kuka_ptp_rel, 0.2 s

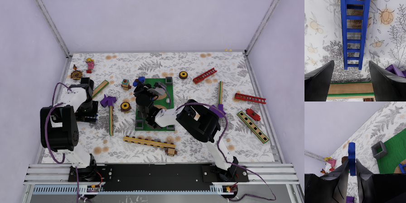R joints 56 126 71 55 59 48, 413 80 141, 100 -4 0, -3 -68 -74, 11. L joints 3 96 59 -54 -14 -87, 277 330 27, -1 26 -97, 100 2 0, 62. Camera -169 11 944, 51 1 -86, 1 -100 -1

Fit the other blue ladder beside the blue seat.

R: GRIP(0.0)
L: PTP_REL {A1 -0.04, A2 0.04, A3 -0.04, A4 0.10, A5 -0.11, A6 -0.01}
L: GRIP(62.5)
